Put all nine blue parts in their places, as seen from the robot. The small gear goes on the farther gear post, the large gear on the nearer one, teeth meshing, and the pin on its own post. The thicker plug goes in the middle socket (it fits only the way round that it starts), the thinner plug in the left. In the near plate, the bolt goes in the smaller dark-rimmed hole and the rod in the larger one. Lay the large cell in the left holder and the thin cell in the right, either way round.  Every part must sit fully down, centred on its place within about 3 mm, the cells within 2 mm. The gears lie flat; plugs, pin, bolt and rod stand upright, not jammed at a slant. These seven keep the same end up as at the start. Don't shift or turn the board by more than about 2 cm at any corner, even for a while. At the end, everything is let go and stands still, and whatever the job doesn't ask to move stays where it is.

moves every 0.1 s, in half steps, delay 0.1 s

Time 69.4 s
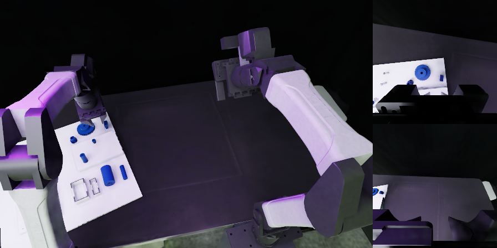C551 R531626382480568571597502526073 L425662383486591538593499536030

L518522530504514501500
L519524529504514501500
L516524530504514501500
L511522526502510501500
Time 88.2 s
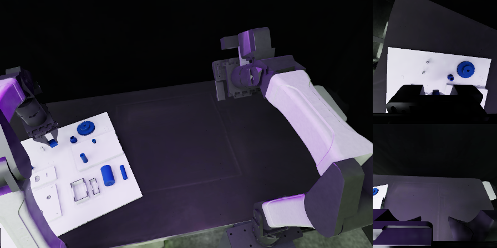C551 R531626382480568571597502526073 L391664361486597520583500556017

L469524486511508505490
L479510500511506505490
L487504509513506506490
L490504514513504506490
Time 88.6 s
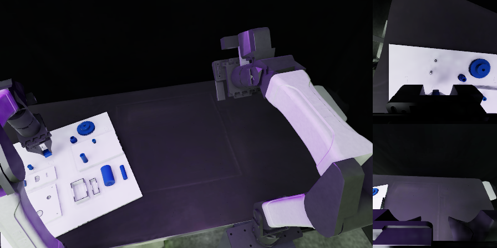C551 R531626382480568571597502526073 L388669358487597520584500554017

L491510508511502505490
L493510504509502505490
L492504506509500505490
L492504506509500505490
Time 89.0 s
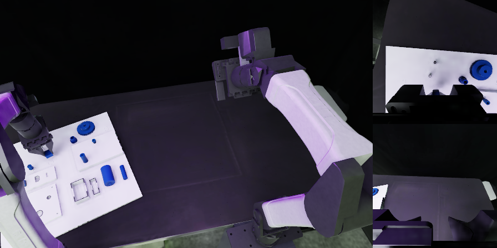C551 R531626382480568571597502526073 L388672359487597522584499554017

L493506504507500504490
L495510503506500502490
L495512503506500502490
L495510503
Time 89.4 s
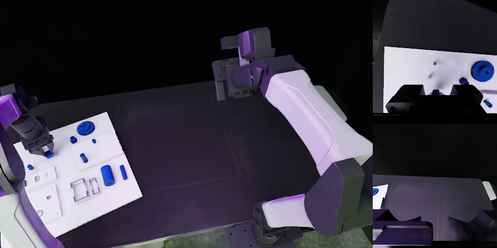C551 R531626382480568571597502526073 L387673359486596524584499554017

L496508499
L494506498
L494504498
L494502498
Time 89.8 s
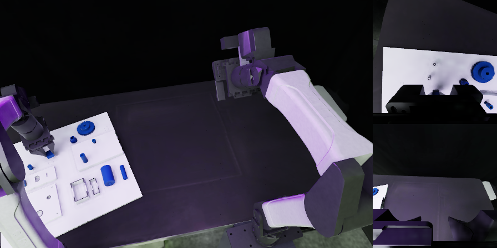C551 R531626382480568571597502526073 L387674360486596524584499554017

L497502497
L497502497
hold
L498494501
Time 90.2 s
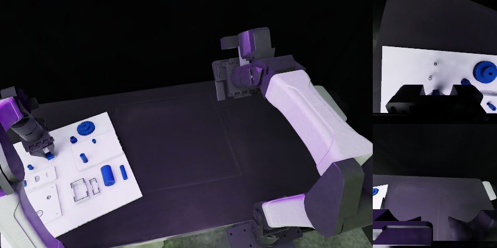C551 R531626382480568571597502526073 L387675359486596524584499554017

L499492504
L499492502
L500492500
L500492500
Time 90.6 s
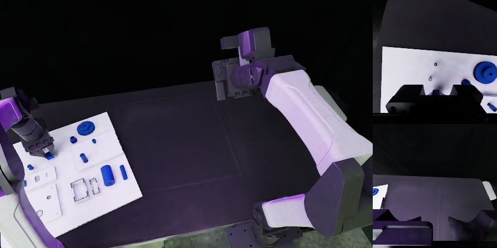C551 R531626382480568571597502526073 L387675359486596525584499554017

L502496501
L501498502
L501502502
L501504502
L501508502
L501508502499500502490
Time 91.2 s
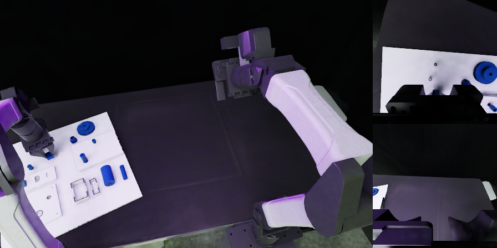C551 R531626382480568571597502526073 L387676359486596525584499554017

L501506502
L501506502
L502506501
L502504501
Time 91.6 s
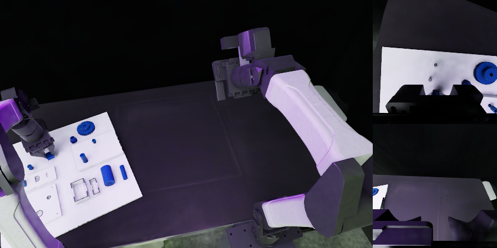C551 R531626382480568571597502526073 L387676359485596526584499554017

L500504500
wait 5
L500504500
L500506500
L500506500500500500517
L500506500500500500517
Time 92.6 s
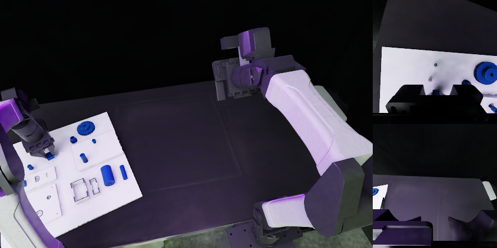C551 R531626382480568571597502526073 L387676360485596526584499554018

L500508500500500500515
L502508499
L503508497
L503506497
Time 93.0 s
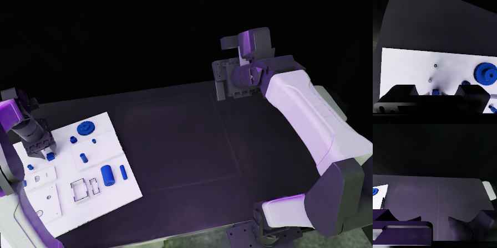C551 R531626382480568571597502526073 L387676360485595526585499553032

L501504498
L496482505
L495462509503500503500
L497446503502500501500
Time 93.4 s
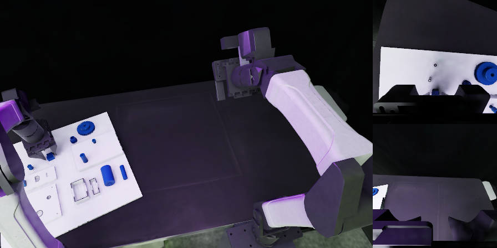C551 R531626382480568571597502526073 L387676360485595526585499553032

L501436498498500499500
L505418491
L508404488
L509404484512500508500
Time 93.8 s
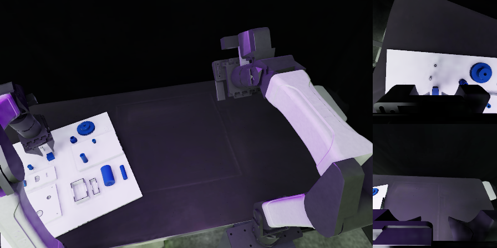C551 R531626382480568571597502526073 L386670360486596525585499553032

L512410483525500516500
L512430483535500523500
L507454492543500525500
L499472504548498529500
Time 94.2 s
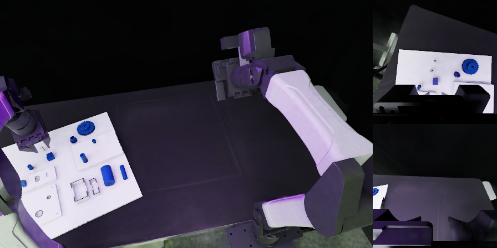C551 R531626382480568571597502526073 L390660355479591536585500553032

L492476512553498531500
L490470520557498534500
L488462526561498535500
L487458529562498537500
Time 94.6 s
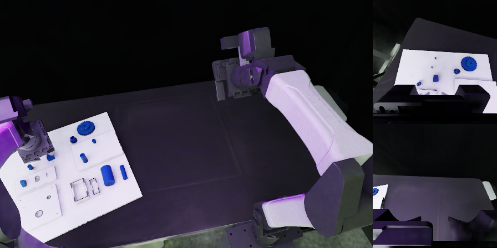C551 R531626382480568571597502526073 L392663351468579552585500553032

L487460529564498538500
L486464527562498537500
L486464527562500537500
L486468525561500535500
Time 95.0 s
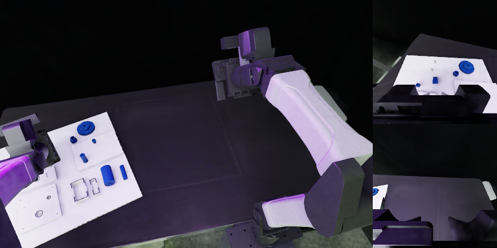C551 R531626382480568571597502526073 L393666350458560568585500553032

L486468525555500533500
L486462525546500526500
L485462529535500521500
L486470525527500514500
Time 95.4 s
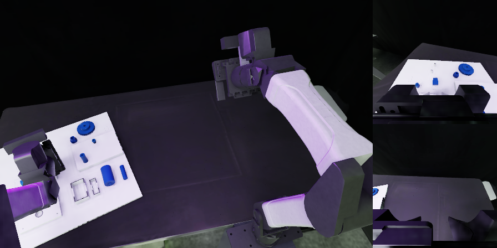C551 R531626382480568571597502526073 L393668350452542577585499553032

L490482518517500512500
L495496509510500507500
L496502505507500506500
L496504505
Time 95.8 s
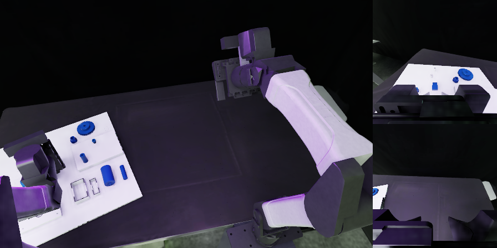C551 R531626382480568571597502526073 L392668352451536579585499553032

L497504503
L497500503
L497496503
L497494503
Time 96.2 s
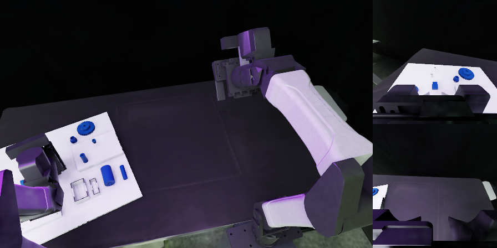C551 R531626382480568571597502526073 L392669352451535580585499553032

L497494503
hold
hold
hold
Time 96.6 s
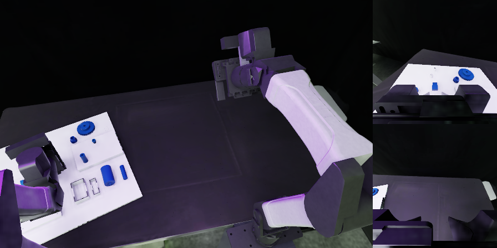C551 R531626382480568571597502526073 L392668352451534580585499553032

L493508508
L487518515
L483524522
L479514527
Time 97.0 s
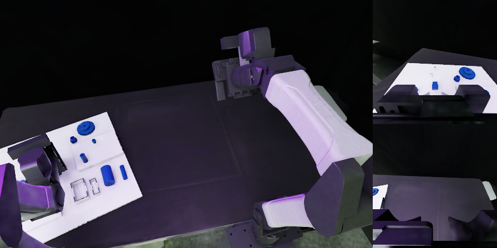C551 R531626382480568571597502526073 L392674352451537579585501553032

L479494534508500502500
L479484534510500503500
L483488530508500502500
L484492526506500502500
